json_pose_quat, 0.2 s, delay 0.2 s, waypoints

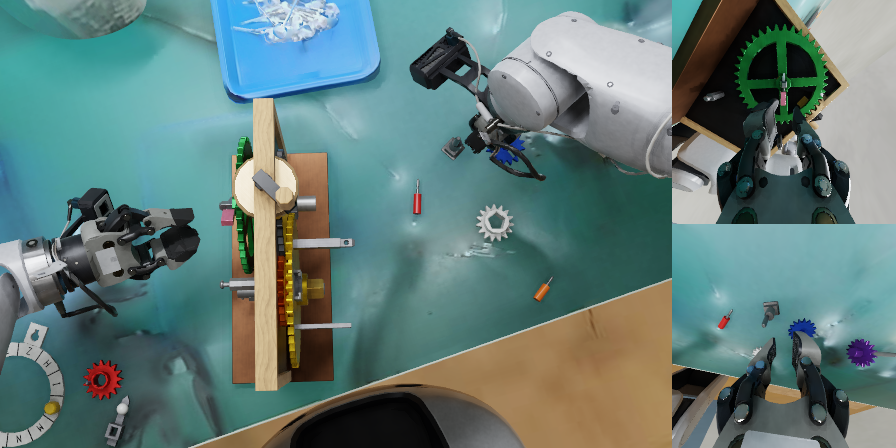R 441 -266 71, 7 3 -100, 43 -90 0, 22. L 421 130 150, 6 -97 -22, 69 -12 72, 17. Camera 233 5 946, 17 -5 -98, -30 -96 0
{"right": {"position": [0.441, -0.266, 0.071], "rotation": [0.008, -0.975, -0.220, -0.036], "gripper": 0.022}, "left": {"position": [0.421, 0.130, 0.150], "rotation": [0.589, 0.717, 0.306, -0.212], "gripper": 0.017}}

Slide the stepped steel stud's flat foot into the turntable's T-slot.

{"right": {"position": [0.449, -0.241, 0.075], "rotation": [0.014, -0.969, -0.242, -0.056], "gripper": 0.029}, "left": {"rotation": [0.588, 0.717, 0.310, -0.209]}}
